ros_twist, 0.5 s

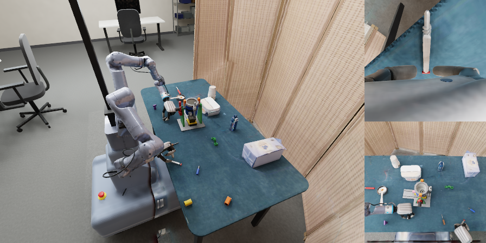R 204 -293 35, 38 -32 -87, 64 77 0, 22, tips -7 109 108, -24 131 133, -28 82 82, -48 88 81, -64 89 70. L 262 116 17, -46 -10 -88, 21 -98 0, 36, tips -16 104 111, -2 134 136, 8 89 66, 27 85 67, 45 85 61. Camera 66 -923 873, 24 73 -65, 95 -32 -1

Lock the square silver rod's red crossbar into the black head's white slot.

right_twist: {linear: {x: 0.000, y: 0.000, z: 0.000}, angular: {x: 0.00, y: 0.00, z: 0.00}}
right_gripper: {position: 0.029}
right_thumb: {thumb_x: 0.000, thumb_y: 0.000, thumb_z: 0.000}
right_index: {index_x: 0.000, index_y: 0.000, index_z: 0.000}
right_middle: {middle_x: 0.000, middle_y: 0.000, middle_z: 0.000}
right_ring: {ring_x: 0.000, ring_y: 0.000, ring_z: 0.000}
right_little: {little_x: 0.000, little_y: 0.000, little_z: 0.000}
left_twist: {linear: {x: 0.001, y: -0.002, z: -0.005}, angular: {x: -0.02, y: 0.00, z: 0.00}}
left_gripper: {position: 0.026}
left_thumb: {thumb_x: 0.000, thumb_y: 0.003, thumb_z: -0.005}
left_index: {index_x: 0.000, index_y: -0.005, index_z: -0.001}
left_middle: {middle_x: 0.000, middle_y: 0.000, middle_z: 0.000}
left_ring: {ring_x: 0.000, ring_y: 0.000, ring_z: 0.000}
left_little: {little_x: 0.000, little_y: 0.000, little_z: 0.000}
